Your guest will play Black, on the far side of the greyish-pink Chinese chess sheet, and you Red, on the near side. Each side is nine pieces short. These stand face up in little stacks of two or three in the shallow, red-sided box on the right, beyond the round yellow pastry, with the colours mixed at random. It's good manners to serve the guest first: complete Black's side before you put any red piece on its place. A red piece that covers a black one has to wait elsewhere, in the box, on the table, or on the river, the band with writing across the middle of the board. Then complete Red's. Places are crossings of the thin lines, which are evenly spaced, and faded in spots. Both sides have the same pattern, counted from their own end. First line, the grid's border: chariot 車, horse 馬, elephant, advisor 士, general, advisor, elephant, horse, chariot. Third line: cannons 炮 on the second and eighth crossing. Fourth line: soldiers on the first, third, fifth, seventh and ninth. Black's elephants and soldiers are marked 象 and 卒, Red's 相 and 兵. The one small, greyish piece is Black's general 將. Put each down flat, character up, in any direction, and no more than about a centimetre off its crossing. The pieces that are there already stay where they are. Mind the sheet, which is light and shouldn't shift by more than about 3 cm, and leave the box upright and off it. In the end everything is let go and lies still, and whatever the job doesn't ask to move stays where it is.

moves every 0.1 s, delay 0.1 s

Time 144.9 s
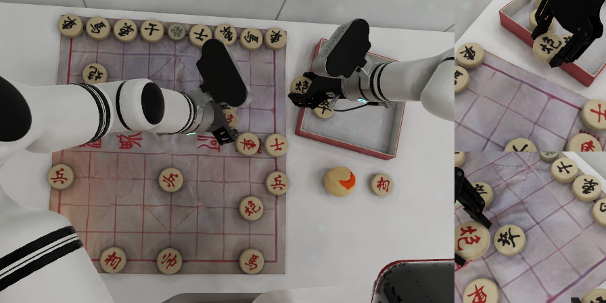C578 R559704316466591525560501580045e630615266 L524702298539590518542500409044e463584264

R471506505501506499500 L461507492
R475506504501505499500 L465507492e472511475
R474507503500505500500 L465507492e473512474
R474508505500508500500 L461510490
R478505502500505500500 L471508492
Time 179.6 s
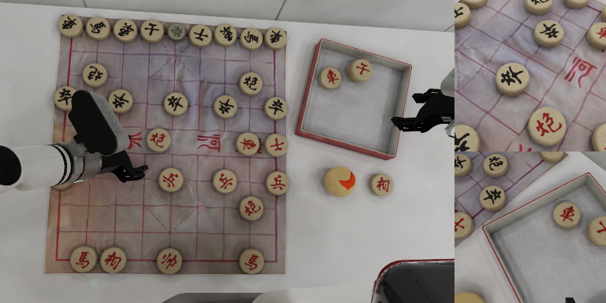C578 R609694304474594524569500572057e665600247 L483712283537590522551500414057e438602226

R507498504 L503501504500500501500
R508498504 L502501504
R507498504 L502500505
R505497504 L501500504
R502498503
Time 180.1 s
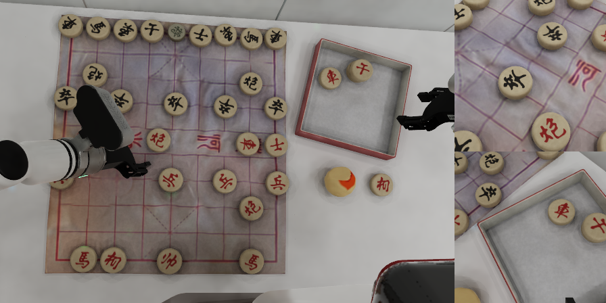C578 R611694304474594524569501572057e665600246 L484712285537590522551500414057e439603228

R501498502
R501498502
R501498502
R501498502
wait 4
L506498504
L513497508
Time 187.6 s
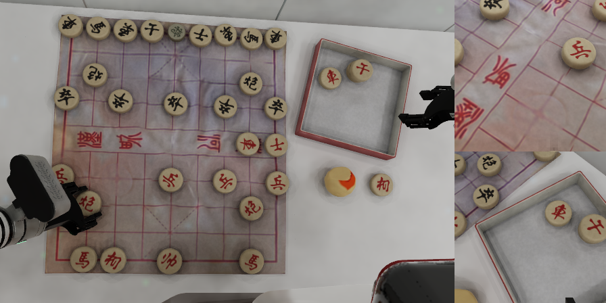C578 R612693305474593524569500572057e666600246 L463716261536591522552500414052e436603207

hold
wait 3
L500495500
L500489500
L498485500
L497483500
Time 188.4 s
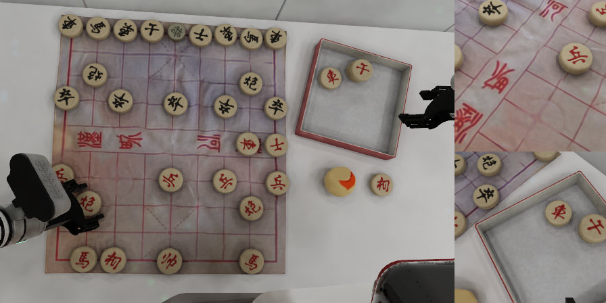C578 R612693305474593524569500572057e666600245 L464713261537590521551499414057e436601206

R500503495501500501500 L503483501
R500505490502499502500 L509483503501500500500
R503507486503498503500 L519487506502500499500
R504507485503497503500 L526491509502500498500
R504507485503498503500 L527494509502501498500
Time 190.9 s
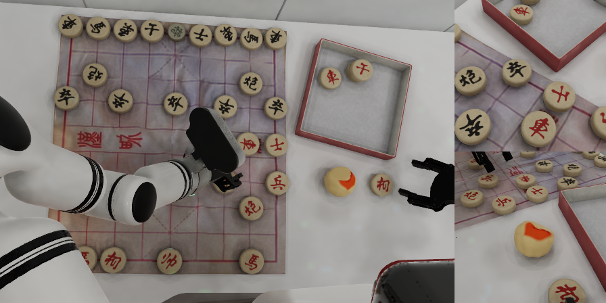C578 R615709273435567535546499589057e666621201 L528708280542587525552500414057e464590264

R496504492501497507500 L524501507499501502500
R495501495501498506500 L518502504499501502500
R497501496502498504500 L514502503499500502500
R497502495502498504500 L513501502499500502500
R497501498501498503500 L509501503
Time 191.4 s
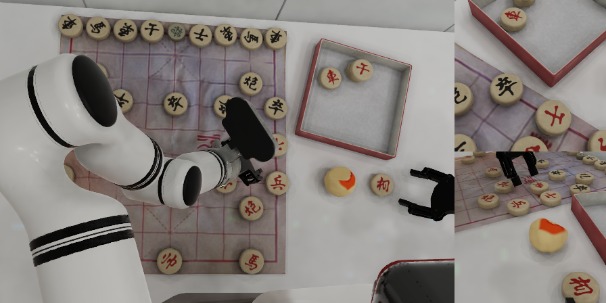C578 R615711269428560534542500591057e662626203 L537709282538590523551500414057e479588271

R497501498 L508501503
R497500498501500502500 L507501502499500501500
R498501497 L507501501
R498502496 L507500502
R499502496 L506501501
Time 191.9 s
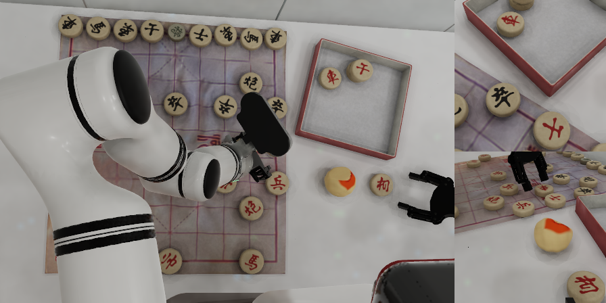C578 R615711268426558534541500591057e661628203 L541710284536590522551500414057e486587273

R499501497 L503500500
hold
hold
hold
hold
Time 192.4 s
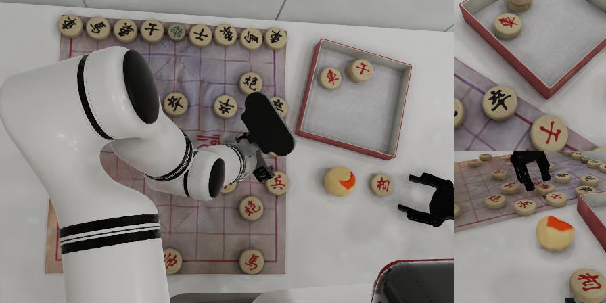C578 R615712267426558534541500591057e661628203 L542710284536591522551500414057e487587273

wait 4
R493499504 L507500505
R486497507 L513500509
R481499507 L519502509
R482502506 L519504507
R487502504 L515504504
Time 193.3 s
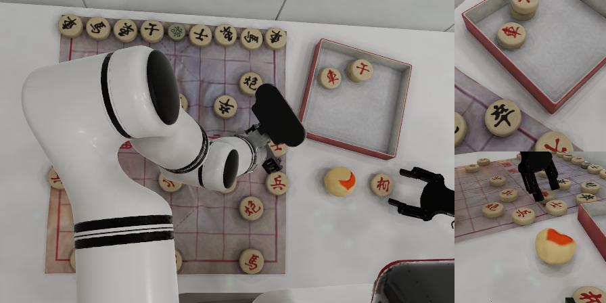C578 R609711270426557534542500591057e660628202 L547710288536590523552501414057e492587274

R491505503 L510506502
R492507503 L508508502
R492506503 L508507501
R494504502 L505506499
R497506501 L503506498
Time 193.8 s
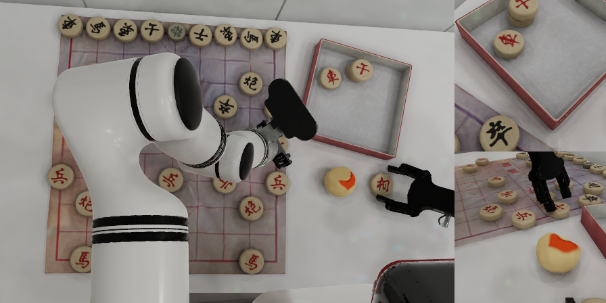C578 R604713271426557534542500591057e659630203 L551713290536590522551501414057e496590274

R498507501 L502507499
R497507500 L502508498
R497507500 L502508498
R498505500 L502505498
R498501500 L501502498
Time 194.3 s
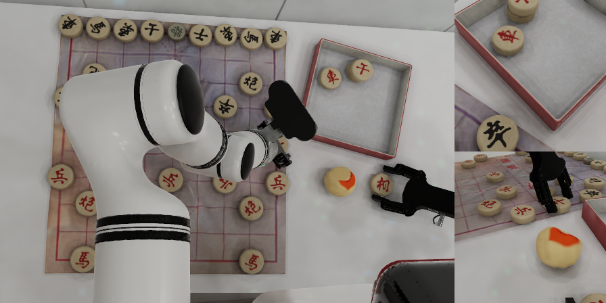C578 R604716272426557534542500591057e657632205 L552716291536591522552501414057e496593274

L501501498
hold
hold
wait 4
R501501500500499500480 L500500500500500500480
R501501500500499500480 L500500500500500500480
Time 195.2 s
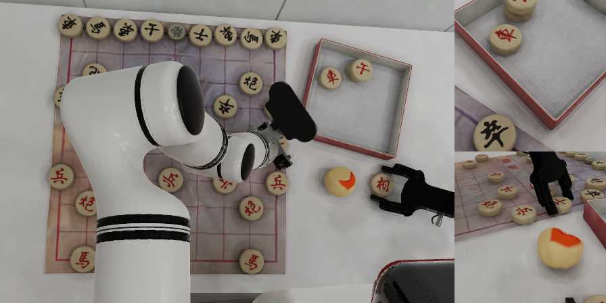C578 R603716271426557534541500591053e657632205 L552716290536591522551500414053e496593273

R499499501500500500488 L500500500500500500488
R499499501500500500493 L500500500500500500493
R501501499500500500493 L500500500500500500493
R502501499500500500493 L500500500500500500493
R500498500 L500498500
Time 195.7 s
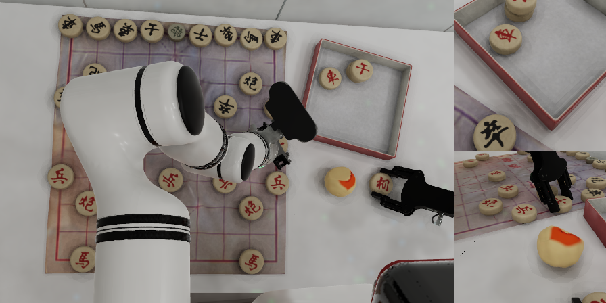C578 R603716272425558534541500591045e657632206 L552716290536591522551500414045e496593273

R500496501 L500496500
R501492501 L500491501
R502488500 L499486503
R502484499 L499482504
R502482499 L499479504
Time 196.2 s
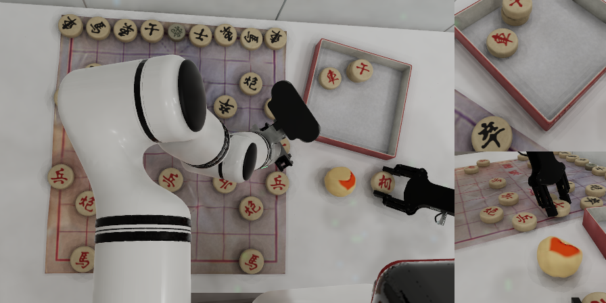C578 R603712272425557534541500591045e659630204 L553713289537591521551499414045e497590274

R502490499 L499486504
R503498498 L499495505
L499499503
L499499502
L499499502
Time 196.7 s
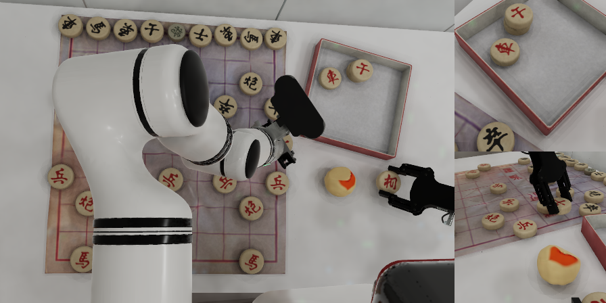C578 R603708272425557534541500591045e661628202 L552709290536591522551500414045e497585274

L498500502
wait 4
R494493497500498500504 L496500497500500500504
R488486495500496500500 L492499494
R480487490500493500500 L489499489
R474491486500492499500 L487499489
R477494488500493500500 L489499491
R477496489501491500500 L486498490
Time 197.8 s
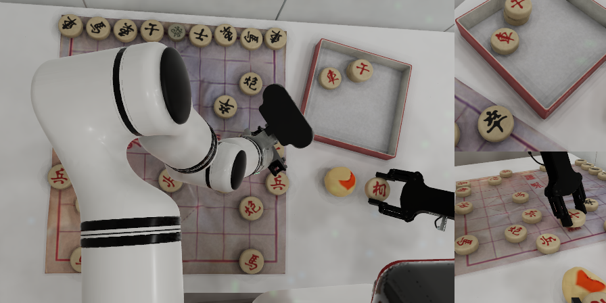C578 R594702267422557526532500595045e663625202 L548708286536591522551500414045e493585274

R471497487500488499500 L483497486
R474496490500489500500 L484498487
R476497491501489500500 L484497488
R470497487501486500500 L480496484
R474496490501489501500 L483498486
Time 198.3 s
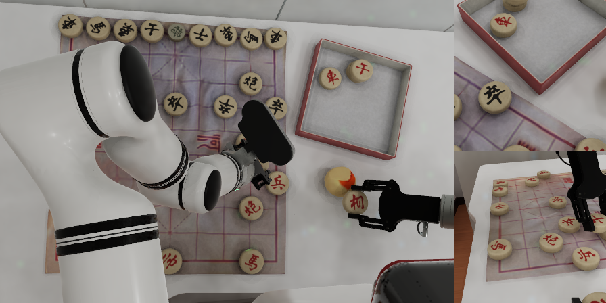C578 R581701260419558510513501599045e663626208 L539707279536591522551500414045e486584273

R475497491501489501500 L483497487
R470498486500486500500 L479495483
R476497491501490500500 L484497487
R476497492501489501500 L484497488
R471500487500485500500 L479496482
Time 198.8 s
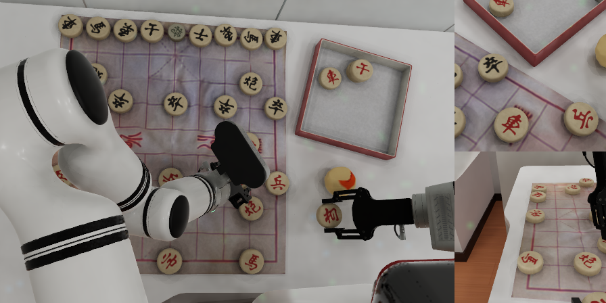C578 R569700254418558494493500600045e660628218 L530705271536591522551500414045e476585270

R465498486501482501500 L473498477
R466500486501482501500e476513532 L474497480
R467501486501483501500e473512531 L473498479
R467500486501483501500 L474499478
R470501487500483500500 L473501478e477503485
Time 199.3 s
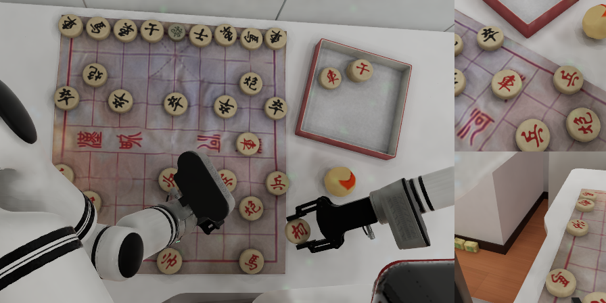C578 R554701247423558471465500594045e650633234 L517704260536591522551500414045e463586264

R470501487500483501500 L474501478e478503484
R471501487501485501500 L476501479
R472500486500488501500 L474502479
R475501488500492501500 L475503480
R476502488500495501500 L476503481
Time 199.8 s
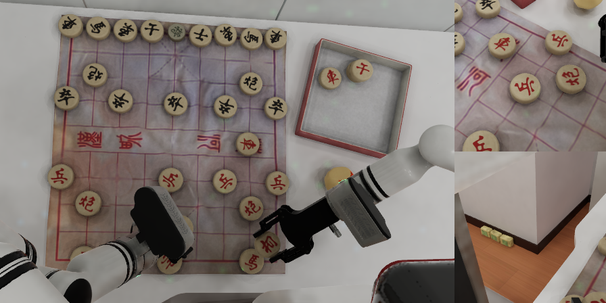C578 R541703240432557454444500583045e635635246 L504705249537591522551500414045e452587254

R477503489 L478503482
R478503490 L480504483
R480504491 L482504485
R481505491 L483505485
R482505491 L485506487
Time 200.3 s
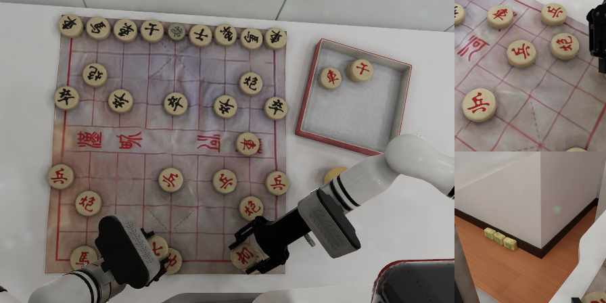C578 R531705236434557452441500581045e627638247 L494707240536591522551500414045e445588246

R484506492 L488507488
R487508494 L492509492
R489509495 L496511493
R493510496 L500512496
R496510497e493499503 L502511498
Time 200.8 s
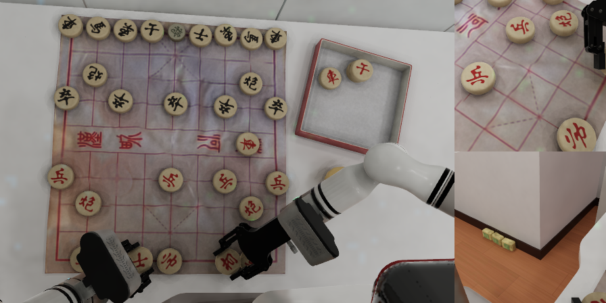C578 R525709233434557452441500581045e621639247 L488712235536591522551501414045e443592243

R497505498e497497506 L503506499
R498504500 L503506499
R500506501 L502507500
R499505499 L502506500
R497504498 L502503500
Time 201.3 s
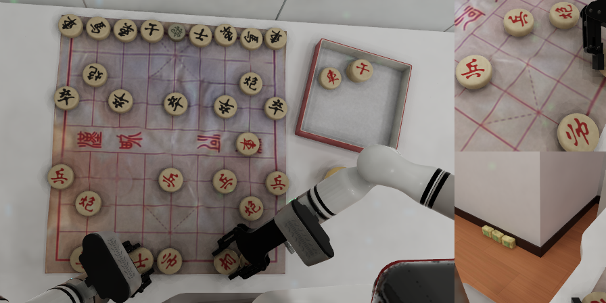C578 R525713233434557452441500581045e619639247 L488716235536591522551500414045e443596242

R497505499 L502501500
R497504499 L502501500
R497503499e496497505 L502500500
R498502499e498497505
hold
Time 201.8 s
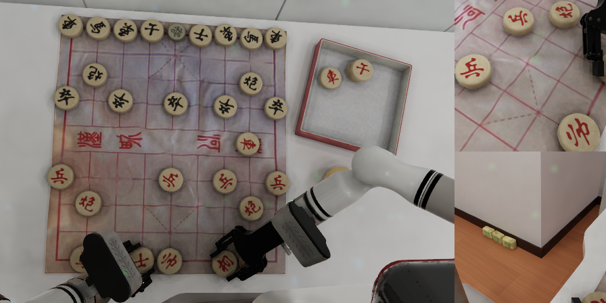C578 R524715232434557451441500581045e617639247 L488716235536591522551500414045e443596242

hold
hold
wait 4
R500500500500500500514 L500500500500500500514
R500500500500500500513 L500500500500500500513
R500500500500500500509 L500500500500500500509
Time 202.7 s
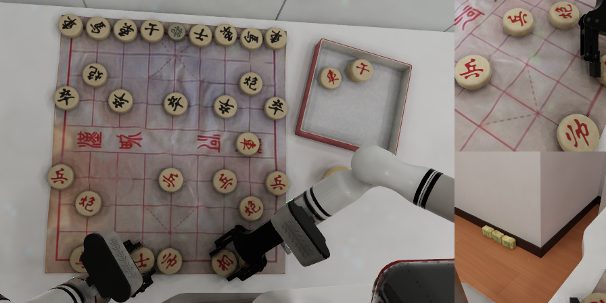C578 R524716232434557451441500581052e616639248 L488716235536591522551500414052e443596242

hold
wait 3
R500494500 L500495500
R500489500 L500489500
R500486501 L498485501
R501485501 L497484502
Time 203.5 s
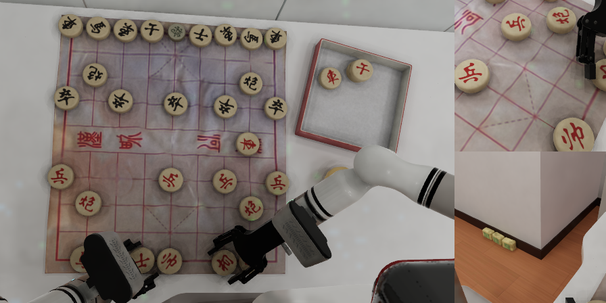C578 R524712232433557451441500581057e619638249 L489713235537590522551500414057e443594242

R505483506501501500500 L498486503
R510483511 L499489504
R518488520501503499500e521488509 L502491507
R522490526500505500500e522488506 L504492509
R522493525500505499500 L504493509
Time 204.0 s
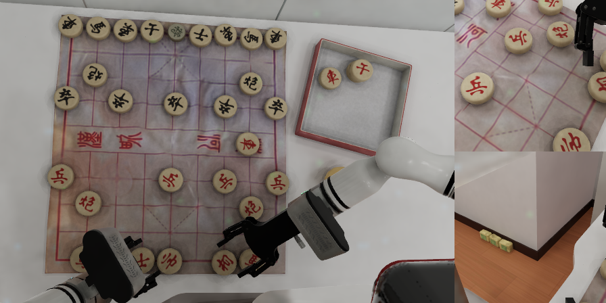C578 R529704237432557454443500582057e627634252 L490707237537590522551500414057e443588244

R521494524500506499500 L506494511
R522495526500508500500 L509495514
R522497525500508500500 L510495515
R522496524499509500500 L510496516
R523495526499511500500 L513496518
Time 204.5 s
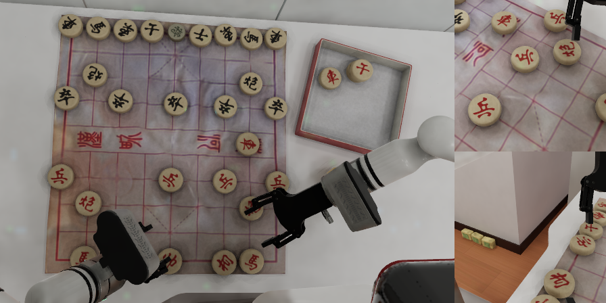C578 R539702250427558462454500589057e637630252 L495704243536591522552500414057e446584248

R521497523500510500500 L512496516
R521498523500511500500 L513497515
R522497526500514500500 L515498518
R520498522500512500500 L513498515
R520498521500511500500 L513498515
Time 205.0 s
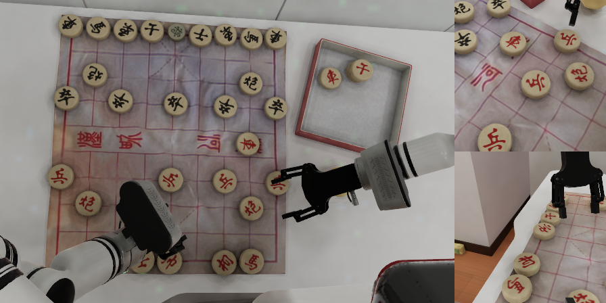C578 R550700263421558478472500596057e647628246 L502702252536590522552500414057e451582254

R522497525500514500500 L515499518
R518498521499511500500e511501485 L514499516
R519500520499511500500e509502484 L513500515
R520499523500514501500 L515501519
R517500516500511500500 L512501516
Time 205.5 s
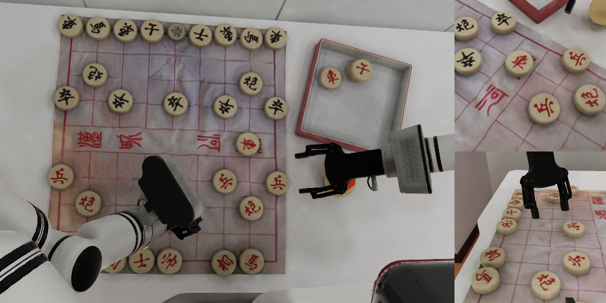C578 R559699275418557494493500600057e653628240 L509702261536591522552500414057e457580259

R517501517499512500500 L512502514
R521500524500515500500 L515503518
R516501517500510500500 L511501514
R515501515500510500500 L509502511
R518500521500515501500 L512504515
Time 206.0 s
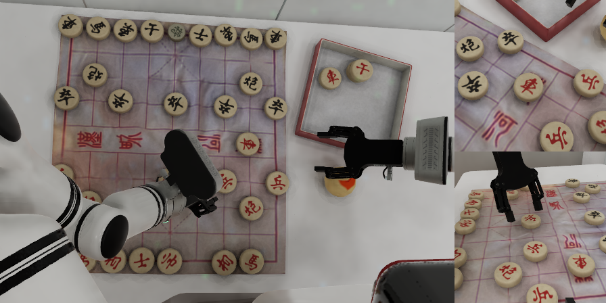C578 R568699284419557511513500599057e657627233 L515703268536590522552500414057e464580264

R523501525500517500500 L516504519
R523502524499517500500 L514505515
R522502523500517500500 L513505514
R521502522500517500500 L512505514
R520502520500517500500 L511505513
